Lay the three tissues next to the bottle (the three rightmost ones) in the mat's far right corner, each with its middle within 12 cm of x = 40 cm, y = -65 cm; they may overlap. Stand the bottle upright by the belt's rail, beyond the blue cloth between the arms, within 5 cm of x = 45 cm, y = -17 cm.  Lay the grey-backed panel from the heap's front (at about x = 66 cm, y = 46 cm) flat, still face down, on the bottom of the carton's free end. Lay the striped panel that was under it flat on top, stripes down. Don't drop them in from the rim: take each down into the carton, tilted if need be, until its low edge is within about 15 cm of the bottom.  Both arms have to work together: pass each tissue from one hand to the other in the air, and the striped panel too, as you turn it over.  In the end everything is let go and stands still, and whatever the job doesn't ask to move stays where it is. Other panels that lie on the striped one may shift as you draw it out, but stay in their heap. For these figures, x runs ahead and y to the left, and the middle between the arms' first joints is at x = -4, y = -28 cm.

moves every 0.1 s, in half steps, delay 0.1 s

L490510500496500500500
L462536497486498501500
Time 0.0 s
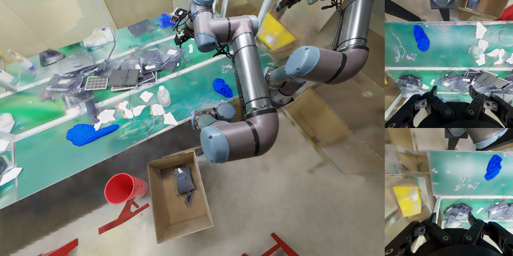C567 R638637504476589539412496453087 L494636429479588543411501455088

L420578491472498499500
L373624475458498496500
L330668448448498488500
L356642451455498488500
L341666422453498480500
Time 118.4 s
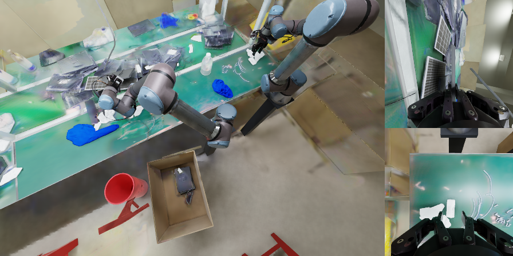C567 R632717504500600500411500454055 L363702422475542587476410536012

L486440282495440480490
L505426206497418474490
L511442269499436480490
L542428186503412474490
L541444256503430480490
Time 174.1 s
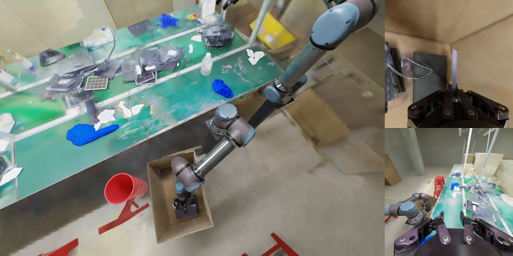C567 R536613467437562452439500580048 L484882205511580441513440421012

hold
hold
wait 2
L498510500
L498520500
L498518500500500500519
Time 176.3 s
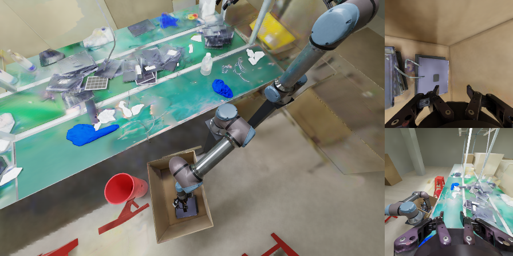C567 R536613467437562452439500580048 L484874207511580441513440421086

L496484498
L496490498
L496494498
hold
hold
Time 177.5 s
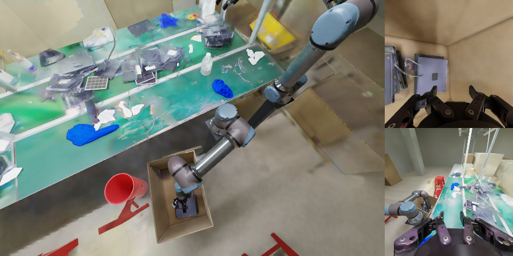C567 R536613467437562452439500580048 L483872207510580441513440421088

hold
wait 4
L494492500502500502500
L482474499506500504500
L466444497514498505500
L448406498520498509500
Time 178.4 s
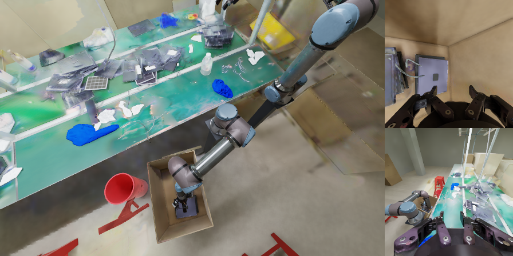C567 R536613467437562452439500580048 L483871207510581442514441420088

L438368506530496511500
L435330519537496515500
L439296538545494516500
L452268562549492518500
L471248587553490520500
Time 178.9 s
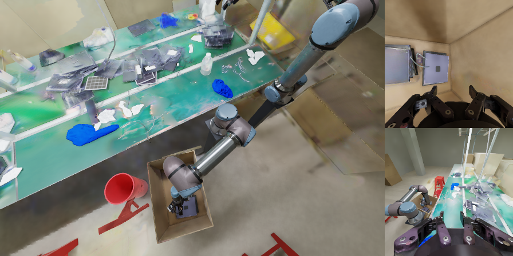C567 R536613467437562452439500580048 L474848210505590458519457411088

L485300575541492514500
L502296594543490514500
L518296609543488514500
L533288629545488516500
L544290642545486514500
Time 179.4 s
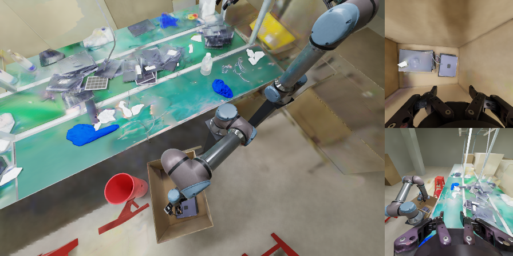C567 R536613467437562452439500580048 L473816223499598480526481405088

L549310642541486514500
L547342628534488511500
L540382599526490509500
L527424567516494505500
L518456539510496504500
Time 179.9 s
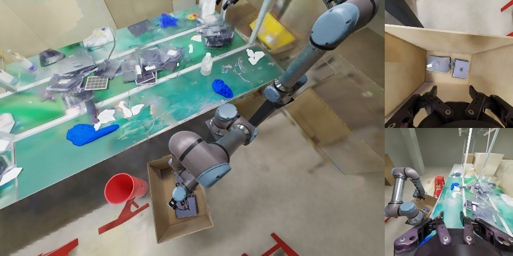C567 R536613467437562452439500580048 L479793241494600497532499405088

L509476520
L504488510
L502494504
L500496502
hold
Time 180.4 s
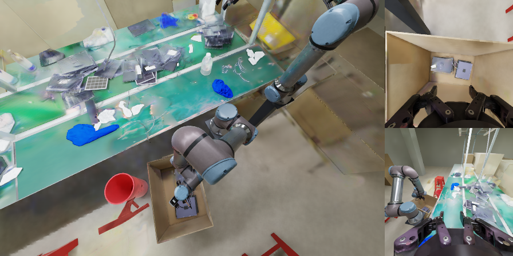C567 R536613467437562452439500580048 L480789244492600500533503406088

hold
hold
hold
hold
hold
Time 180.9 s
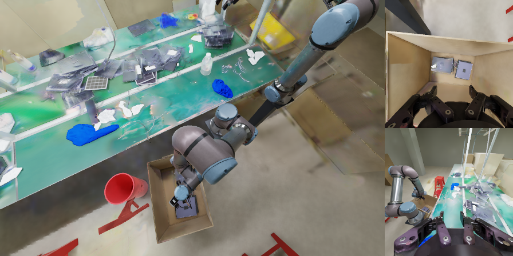C567 R536613467437562452439500580048 L480788244492600500533503406088

hold
hold
hold
hold
hold
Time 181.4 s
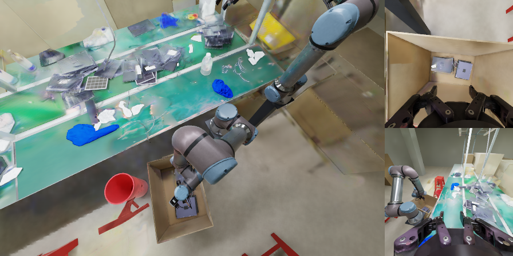C567 R536613467437562452439500580048 L480788244492600500533503406088

hold
hold
hold
hold
hold
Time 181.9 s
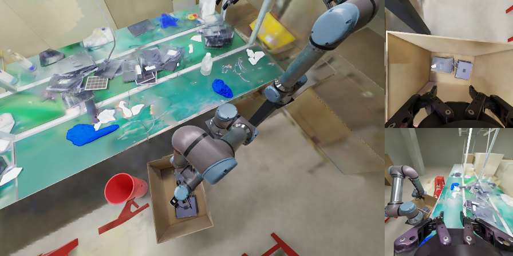C567 R536613467437562452439500580048 L480788244492600500533503406088

done
